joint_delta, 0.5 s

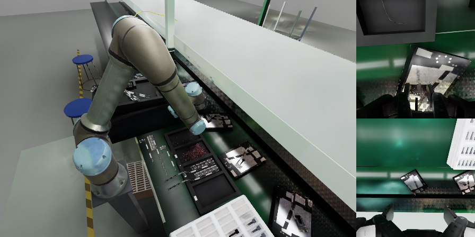R joints 45 -127 111 -96 -71 -40, 373 -470 546, 48 -1 -88, 1 100 0, 88. L joints 95 -53 117 -181 -90 11, 617 593 82, 44 4 -90, 8 99 8, 33. Camera 148 10 830, 28 64 -72, 91 -41 0

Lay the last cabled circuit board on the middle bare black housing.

R500500500500500500501 L521557355754498517468
